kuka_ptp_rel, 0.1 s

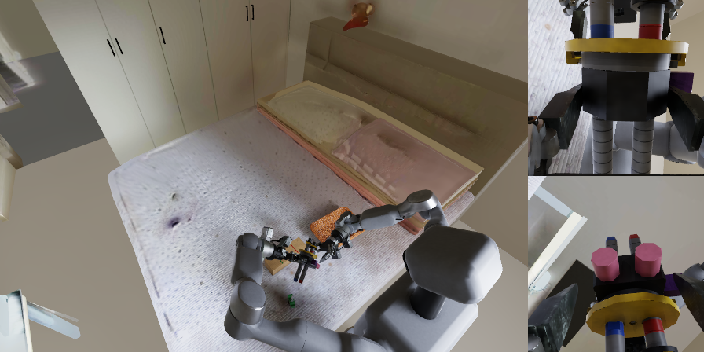R joints 10 39 -83 83 -78 -3 68, 385 -4 323, -14 99 5, -73 -14 68, 83. L joints -49 -54 105 -84 -95 29 65, 400 44 355, -40 -70 -58, -72 -15 68, 64. Camera 41 520 1495, 56 -40 -73, -58 -81 0

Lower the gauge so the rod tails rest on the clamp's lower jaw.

R: PTP_REL {A1 -0.03, A2 0.10, A3 0.05, A4 0.36, A5 0.09, A6 -0.10, A7 -0.44}
R: GRIP(84.2)
L: GRIP(44.5)
